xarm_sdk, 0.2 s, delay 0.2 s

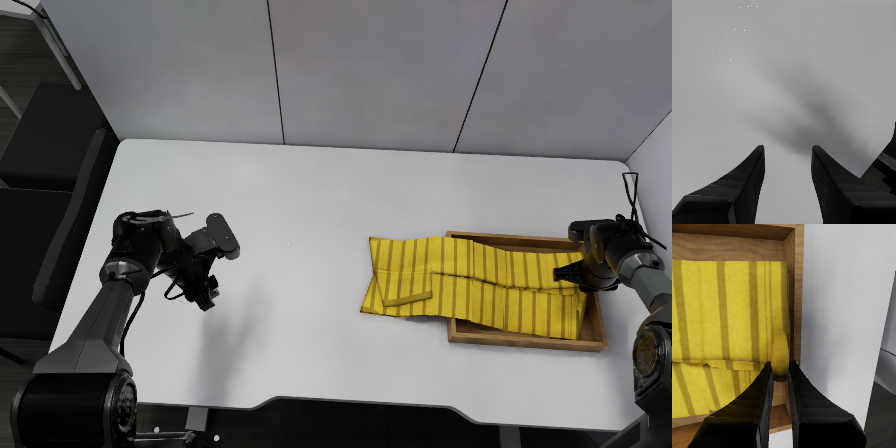R 349 -405 79, 8 -25 -96, -1 -97 25, 11. L 274 294 148, 9 -14 -99, -82 -57 1, 38. Camera -50 50 960, 49 3 -87, 7 -100 0
right.set_servo_cartesian([349.2, -405.0, 79.4, 165.2, -4.8, 0.9])
right.set_gripper_position(95)
left.set_servo_cartesian([274.2, 293.6, 147.5, 179.6, -9.4, -55.5])
left.set_gripper_position(320)

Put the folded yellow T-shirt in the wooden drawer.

right.set_servo_cartesian([351.3, -401.0, 66.4, 166.4, -5.5, 1.5])
right.set_gripper_position(0)
left.set_servo_cartesian([274.3, 293.6, 147.4, 179.6, -9.4, -55.5])
left.set_gripper_position(328)
